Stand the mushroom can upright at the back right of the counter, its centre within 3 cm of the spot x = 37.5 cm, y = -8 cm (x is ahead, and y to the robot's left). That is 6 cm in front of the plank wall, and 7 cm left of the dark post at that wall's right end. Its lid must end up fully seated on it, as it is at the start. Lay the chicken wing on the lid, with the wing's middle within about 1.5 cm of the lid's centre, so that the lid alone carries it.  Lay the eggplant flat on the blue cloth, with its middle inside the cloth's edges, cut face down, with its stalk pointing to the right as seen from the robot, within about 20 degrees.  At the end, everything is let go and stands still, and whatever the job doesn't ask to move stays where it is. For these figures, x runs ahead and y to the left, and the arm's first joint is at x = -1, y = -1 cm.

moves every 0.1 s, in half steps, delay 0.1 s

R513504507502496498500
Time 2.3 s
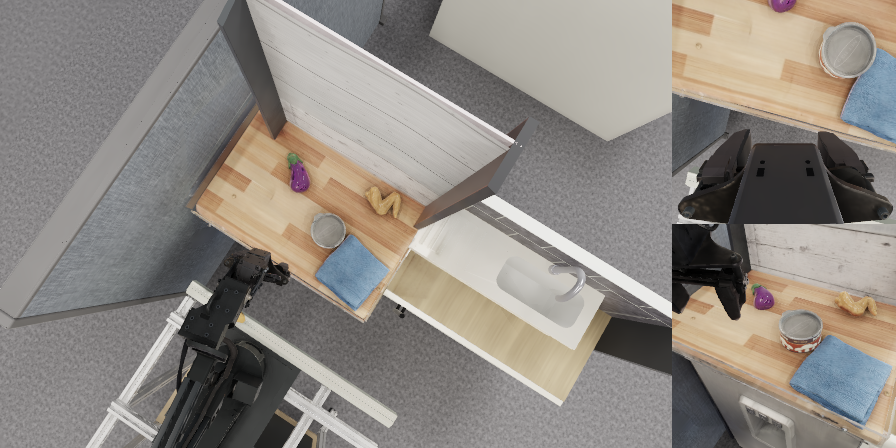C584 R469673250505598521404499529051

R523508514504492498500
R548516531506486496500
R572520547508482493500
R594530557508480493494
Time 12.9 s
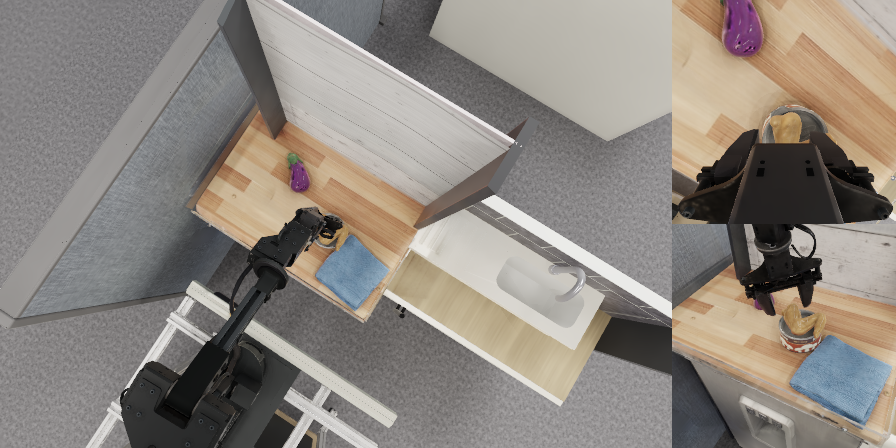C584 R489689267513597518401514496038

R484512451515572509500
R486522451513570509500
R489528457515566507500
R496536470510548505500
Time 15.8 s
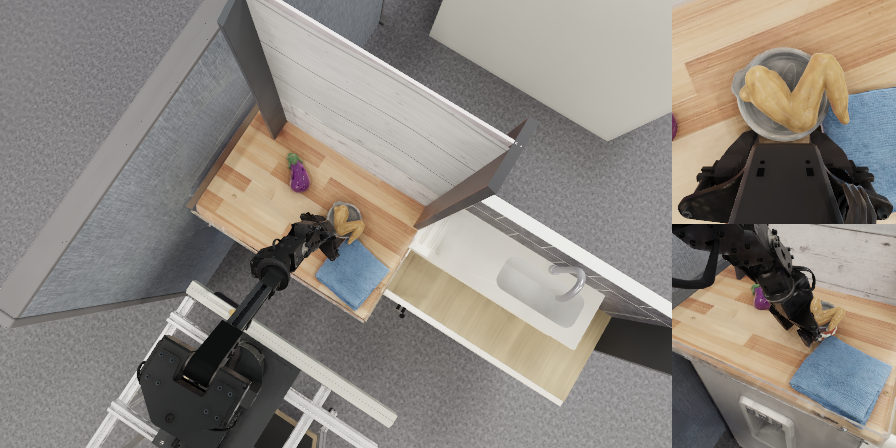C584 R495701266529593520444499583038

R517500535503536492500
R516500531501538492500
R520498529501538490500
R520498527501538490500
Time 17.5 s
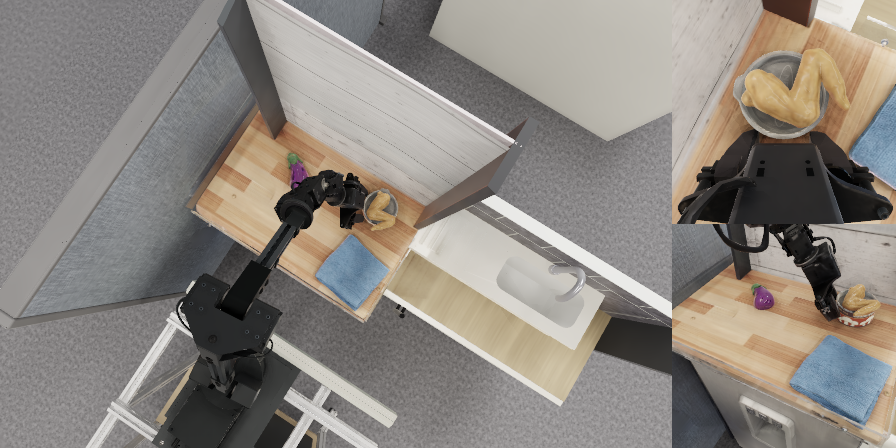C584 R510700278545589494514500599038

R472468506500498500500
R471452508
R463450517494478506512
R459460519487460511512
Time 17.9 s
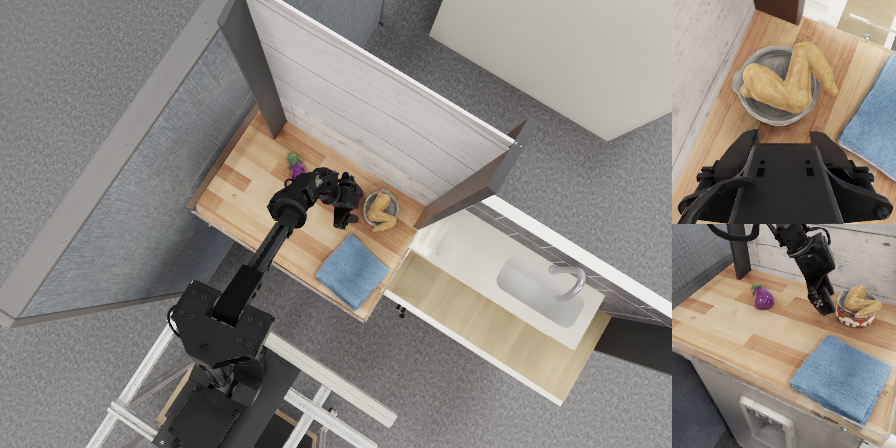C584 R506696277544590491514503599040

R458470525481442517507
R454480527477426522500
R454486529480420524500
R454490527480418524500
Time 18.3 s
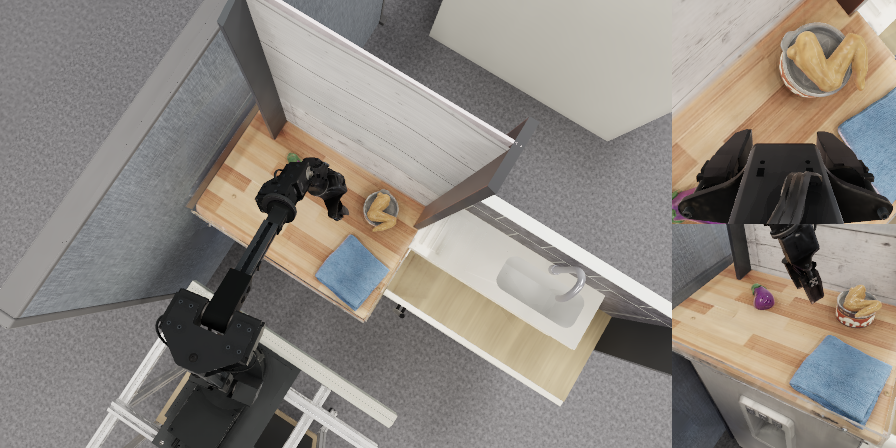C584 R499692281533594493468518593049

R456490527482416523500
R456492527484416523500
R456496525488416523500
R456498525492414523500
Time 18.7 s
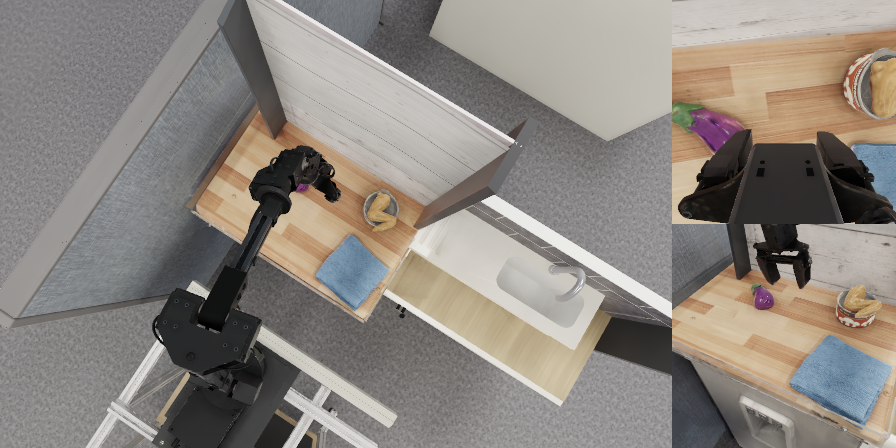C584 R491690286519598497418518554049

R456502523493416521500
R458504523495420518500
R463512519497434516500
R471522514499448514500
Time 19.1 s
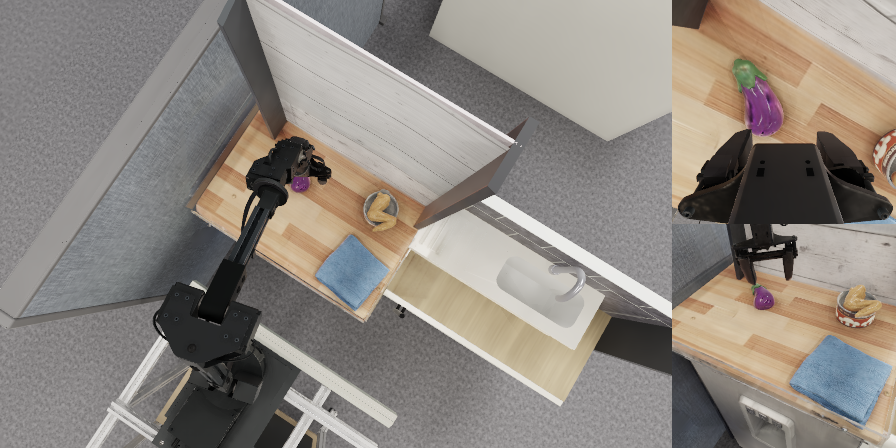C584 R483691290506600500400506498049

R481526509501470508500
R488526507500488502500
R492516507502494500500
R492506505
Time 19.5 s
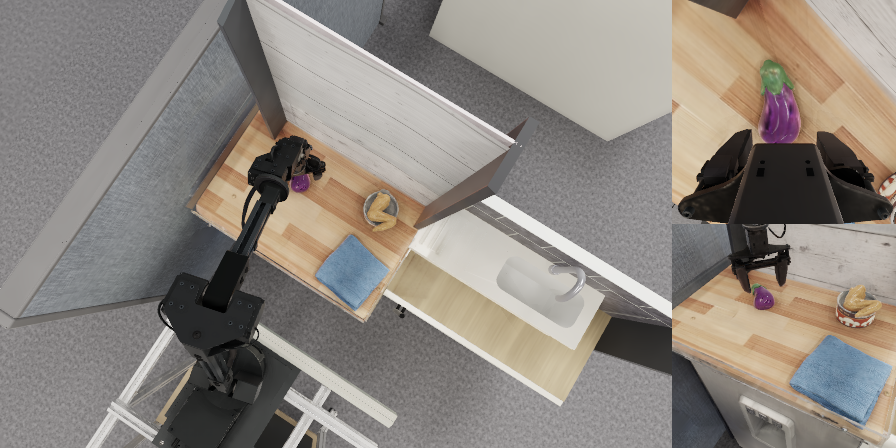C584 R480695291501600499402501481049

R494500504
R494500504
R494500504
R494500502
R494500502
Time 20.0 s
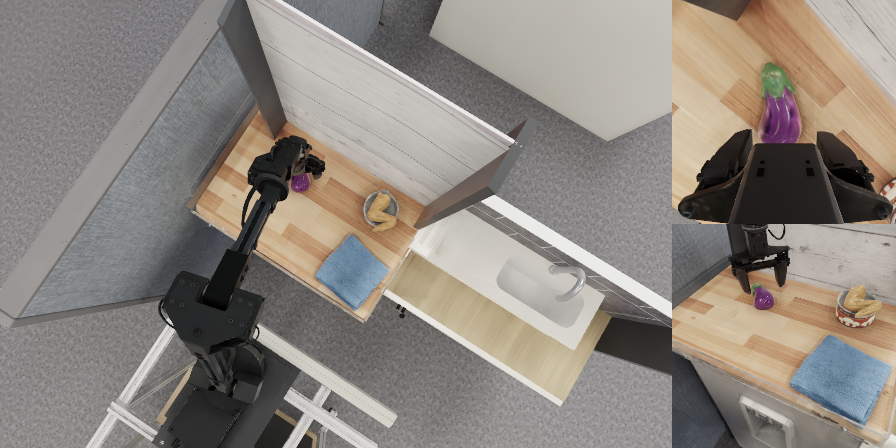C584 R480696291501600499402501480049

R496500502
hold
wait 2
R500512498500502500500
R500524494498504500500
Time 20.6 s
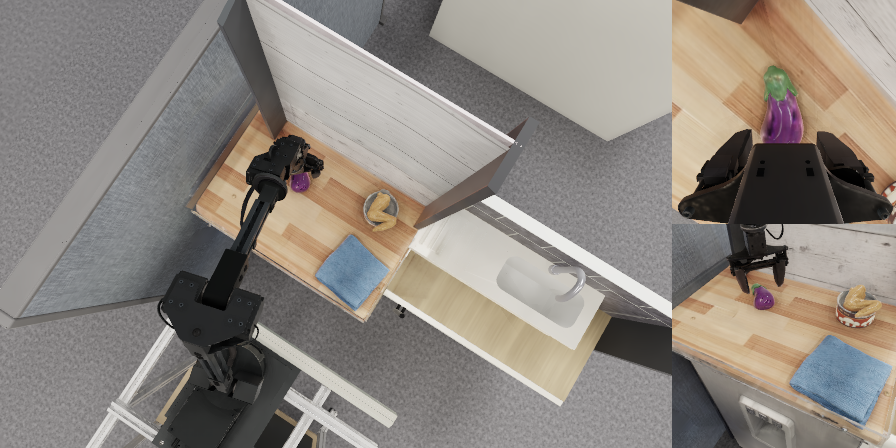C584 R480696292501600501402501479049

R497536492
R497542492
R497538492496504502500
R497530492
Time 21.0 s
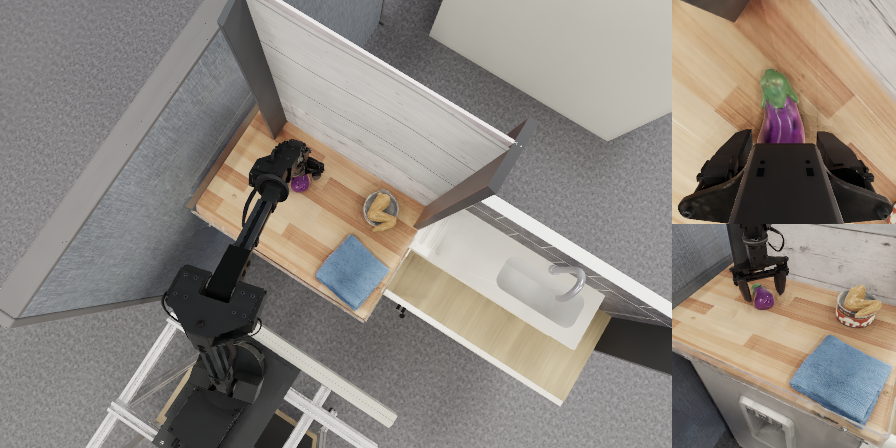C584 R480701292501600501402501480049

R498518494496502502471
R500510494496502500471
R500504496498502500482
R500502496498502500482
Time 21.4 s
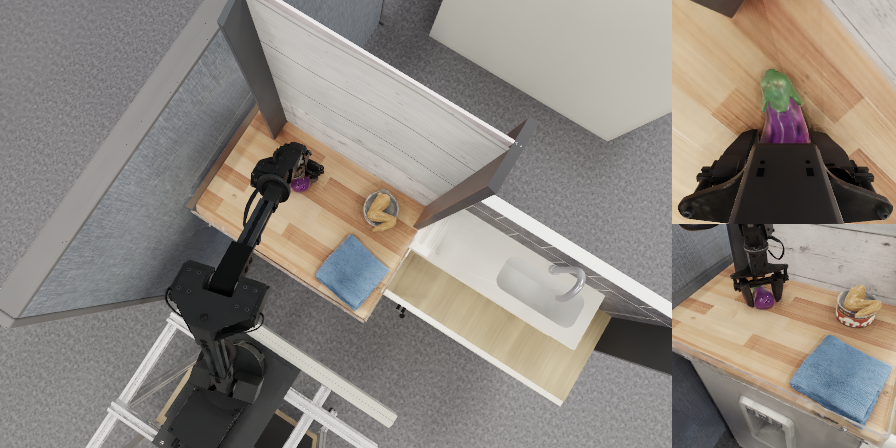C584 R479704291501600500402501480040

R500504496498502500482
R502494494
R503484490
R507466485
R513452479496502500490
R515452485
R513464487
R509478491
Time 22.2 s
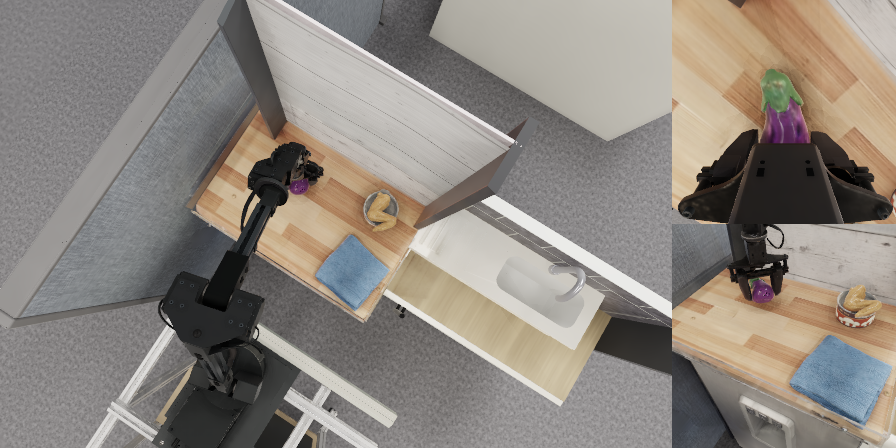C584 R479698289500600498402499481040

R506488494
R506494496
R504496494
R504494496
R504494496
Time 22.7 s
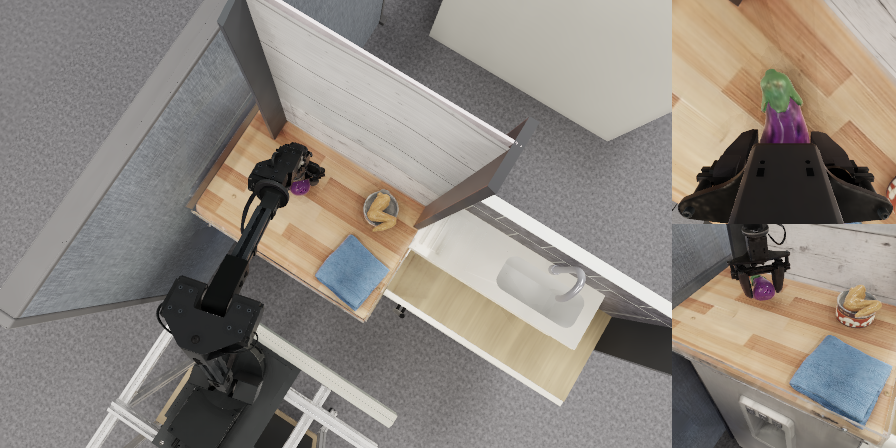C584 R480696289500600499402500482040

R504494498
R502498498
hold
hold
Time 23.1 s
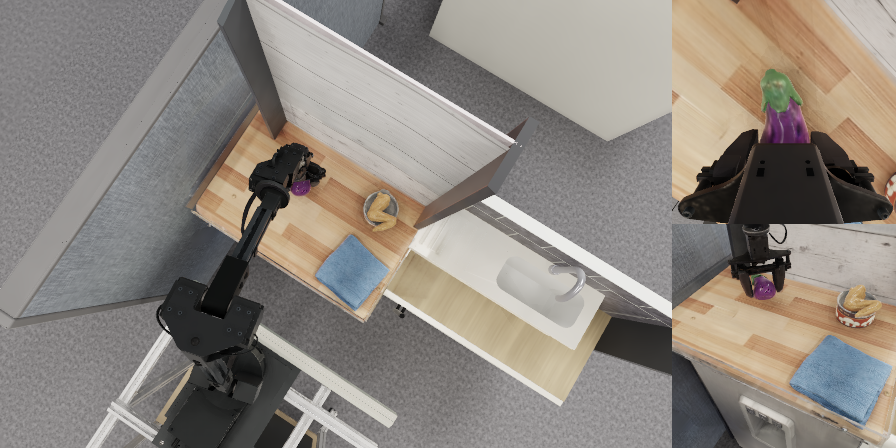C584 R480696288500600498402499482040

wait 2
R504500494500508500490
R507500489500520500490
R514500477500544498490
R522500466500562498490
R527498458502572498490
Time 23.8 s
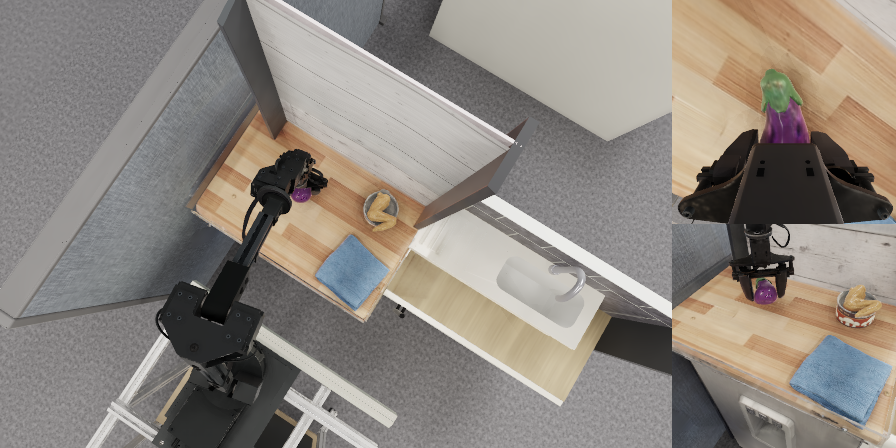C584 R481696284499600496400499502040

R533498456504580496490
R533498454502582496490
R535498453502582498490
R535498453504582498490
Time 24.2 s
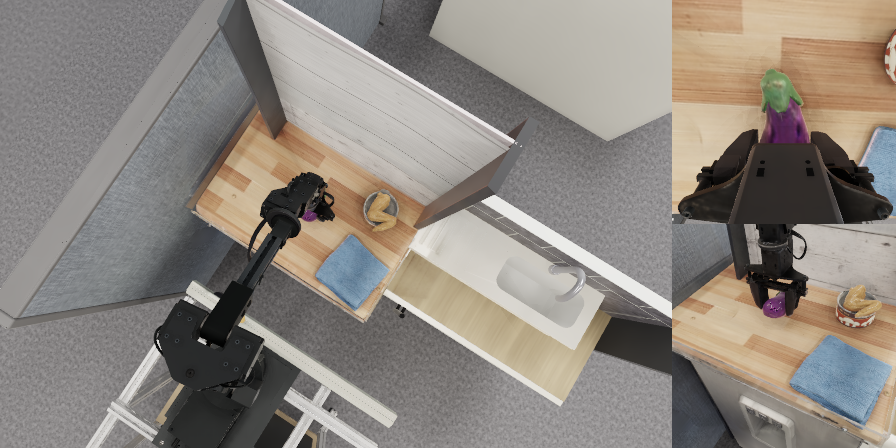C584 R486696275498600496416501555040

R535498451502582496490
R533498452502582496490
R533498454502582496490
R533498454502582496490
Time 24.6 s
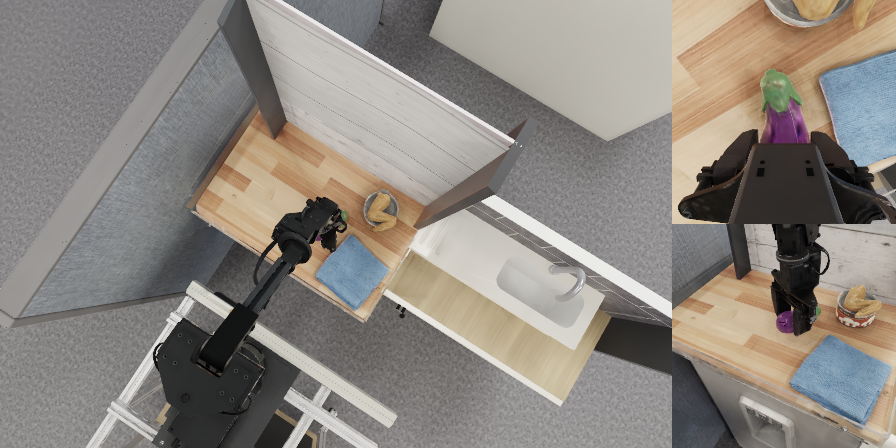C584 R492696265498600496461503592040

R535498453502582496490
R535500451502582496490
R534502449502582498490
R533506454504578496490
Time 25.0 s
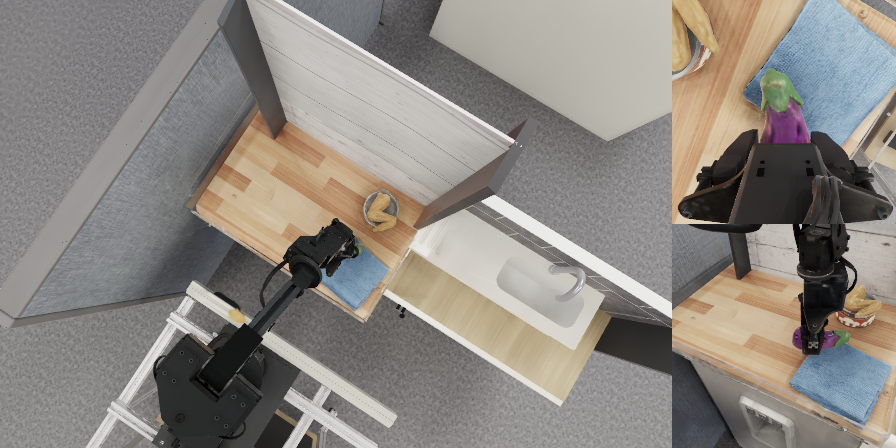C584 R497696256498600496518504598040

R531510458504574496490
R522522468502552498490
R519528479500534498490
R511530489500520498490
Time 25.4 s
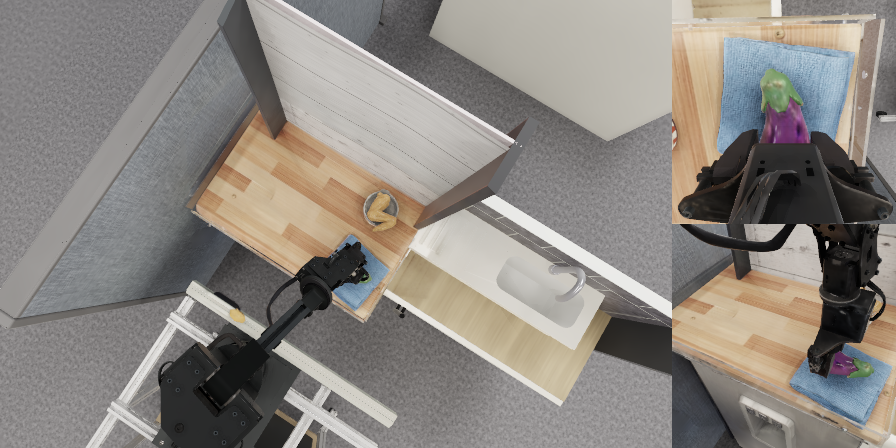C584 R502698248499600499557501582040

R504528496500508500490
R502520498500502500514
R502512500500502500511
R502506502500502500509
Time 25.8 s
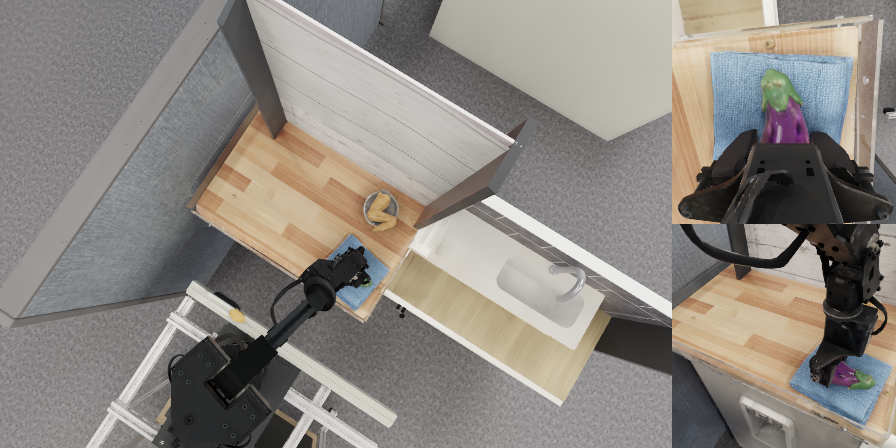C584 R502701247500600499561501579045

R502506500
R502506500
R502504502
hold
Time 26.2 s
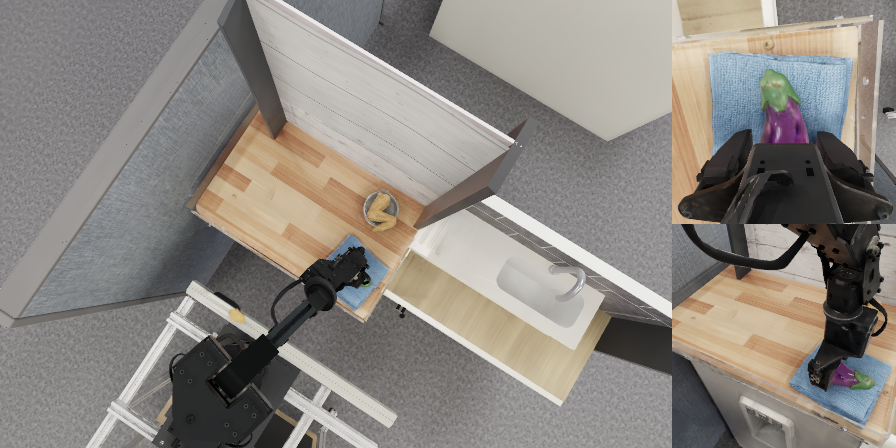C584 R502702247499600499561502579049

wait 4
R502486502
R500474502
R498444506
R494420506
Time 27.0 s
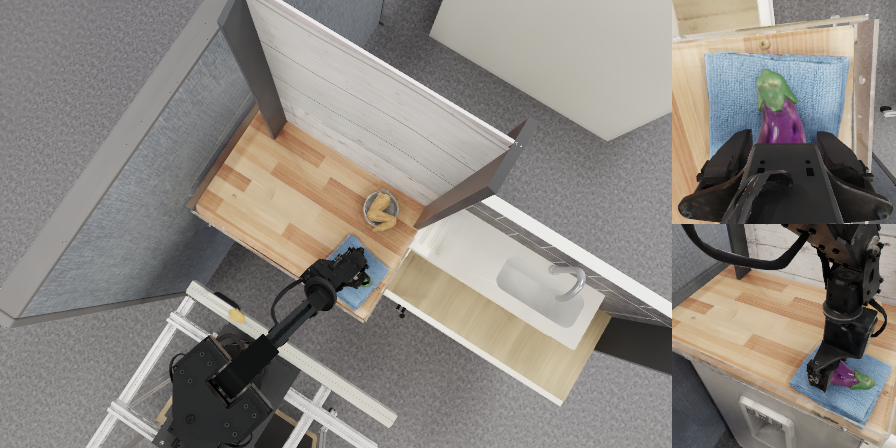C584 R502700247498600497562504578049

R487416521504498496500
R476426526504498496500
R474444526504496496500
R479460522504494498500
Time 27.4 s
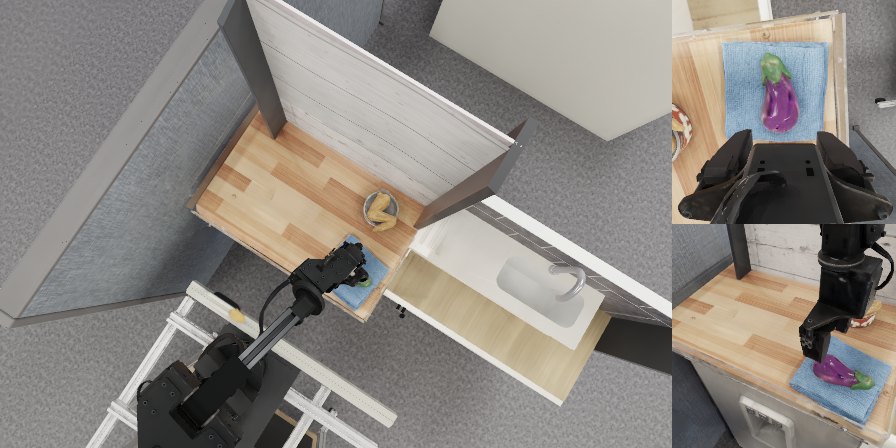C584 R500687249499600498564503577049

R487478513
R492488507
R494492504
R496492502
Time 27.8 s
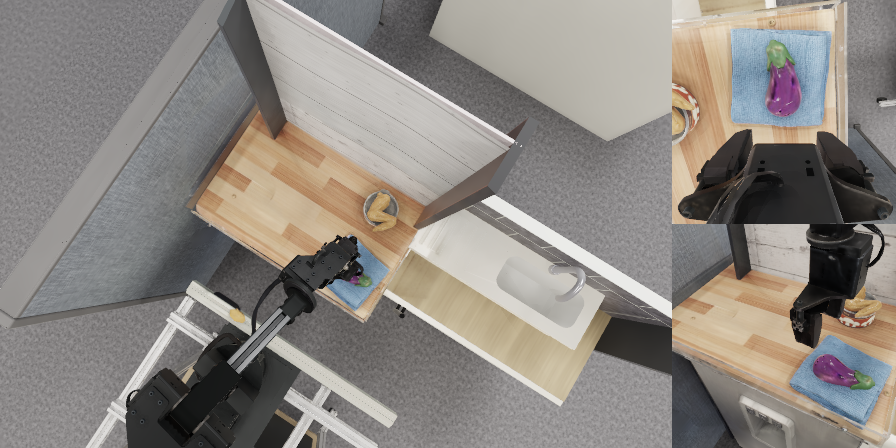C584 R498684251500600498562501578049

R496492502
R496492502
R496494502
hold
hold
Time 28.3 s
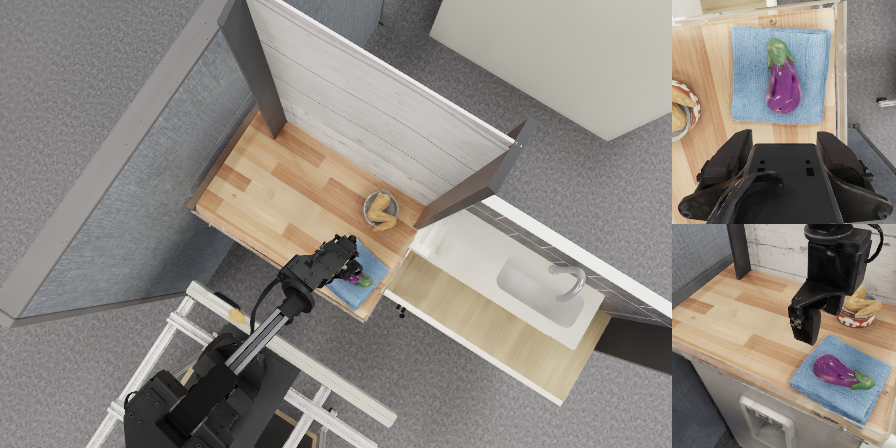C584 R498683251500600499562501579049

hold
hold
hold
hold
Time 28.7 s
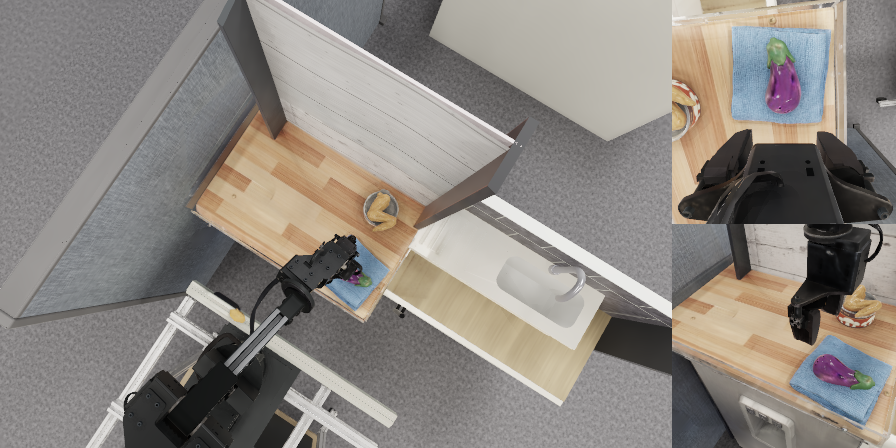C584 R498683251500600499562501579049

hold
hold
hold
hold
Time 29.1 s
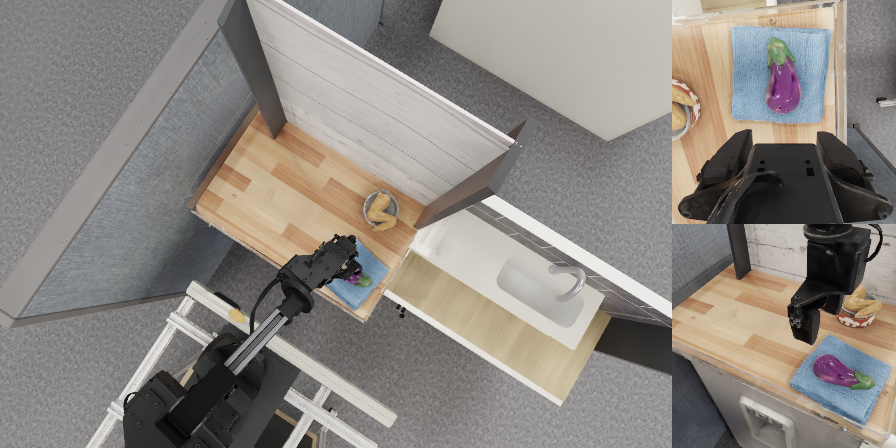C584 R498683251500600499562501579049

hold
hold
hold
hold
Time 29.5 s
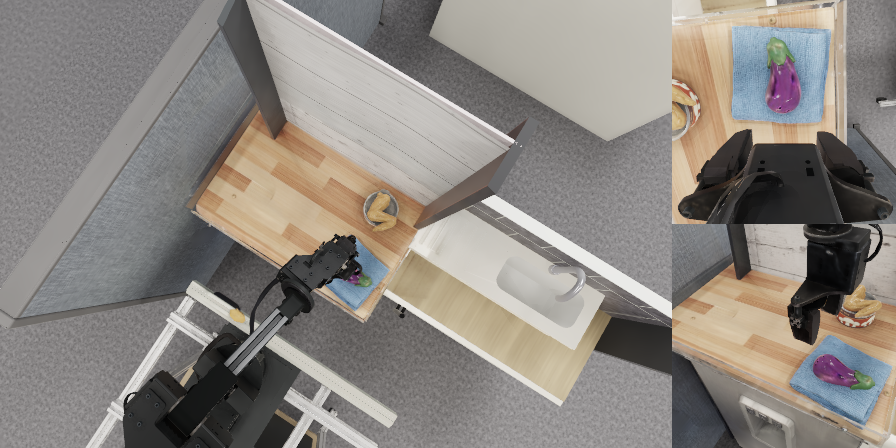C584 R498683251500600499562501579049

done
